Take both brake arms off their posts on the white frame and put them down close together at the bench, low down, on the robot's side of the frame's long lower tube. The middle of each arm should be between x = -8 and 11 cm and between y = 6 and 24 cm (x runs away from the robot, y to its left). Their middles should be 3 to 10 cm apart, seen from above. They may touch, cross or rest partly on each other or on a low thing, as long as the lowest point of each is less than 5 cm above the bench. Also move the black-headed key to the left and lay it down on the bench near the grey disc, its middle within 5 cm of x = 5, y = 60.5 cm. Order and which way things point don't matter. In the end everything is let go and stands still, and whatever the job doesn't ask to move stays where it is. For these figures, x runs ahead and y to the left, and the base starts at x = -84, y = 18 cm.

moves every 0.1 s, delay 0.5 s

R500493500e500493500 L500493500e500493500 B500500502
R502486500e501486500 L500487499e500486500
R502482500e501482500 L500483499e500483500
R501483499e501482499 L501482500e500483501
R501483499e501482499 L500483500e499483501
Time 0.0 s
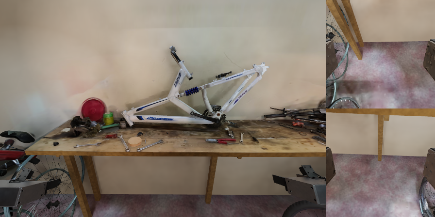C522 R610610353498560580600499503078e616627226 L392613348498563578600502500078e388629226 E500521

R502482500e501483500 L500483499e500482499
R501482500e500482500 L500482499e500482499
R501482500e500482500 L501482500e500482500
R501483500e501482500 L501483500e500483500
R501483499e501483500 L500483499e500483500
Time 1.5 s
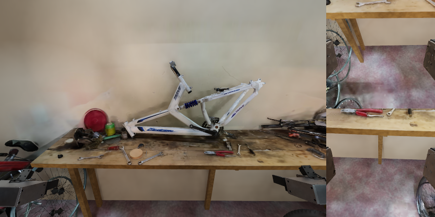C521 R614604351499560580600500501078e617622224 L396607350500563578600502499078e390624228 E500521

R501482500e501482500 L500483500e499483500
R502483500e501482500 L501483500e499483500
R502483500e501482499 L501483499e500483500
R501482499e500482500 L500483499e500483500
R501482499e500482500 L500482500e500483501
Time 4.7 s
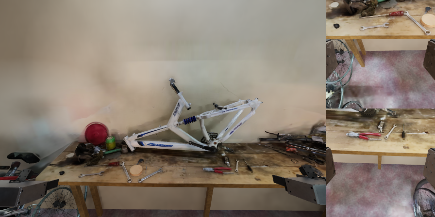C521 R609606345500560580600500501078e612624219 L391609346500563578600502498078e384626224 E500521

B519496499
B519496499
B519496499
B519496499
B519496499
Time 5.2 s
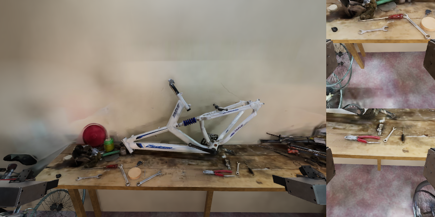C521 R609607346500560580600500501078e611624220 L390609347500563578600502498078e384626224 E500521

B519496499
B519496499
B519496499
B519496498
B519496499
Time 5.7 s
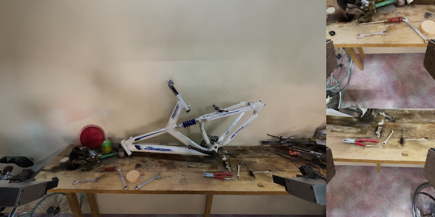C522 R610607347500560580600500501078e613625220 L392610347500563578600502498078e385627225 E500521

B519496499
B519496499
B519496499
B519496498
B518496499
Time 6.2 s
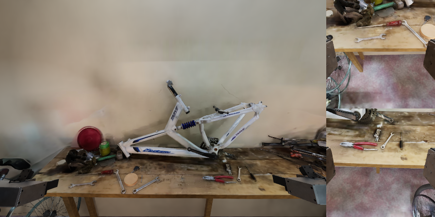C521 R614609350500560580600500501078e618627223 L396612350500563578600502498078e390629228 E500521

B518496499
B518495499
B519495498
B519496498
B519496499
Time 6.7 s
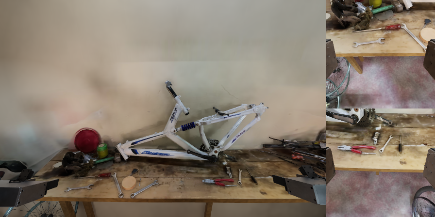C521 R612606349500560580600500501078e615624222 L394609349500563578600502498078e387626227 E500521

B519496499
B519496499
B519496499
B519496499
B519496499
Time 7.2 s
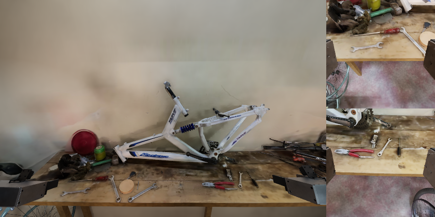C521 R607611350500560580600500501078e610629223 L388614350500563578600502498078e382631228 E500521

B519496499
B519496498
B519496498
B519496499
B519496499
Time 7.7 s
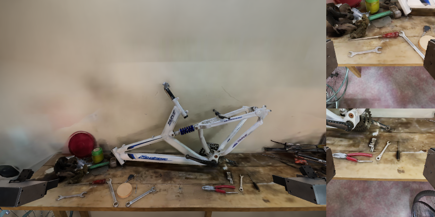C521 R609606346500560580600500501078e611624220 L390609347500563578600502498078e384626224 E500521

B519496499
B519496499
B519496499
B519496499
B518496498
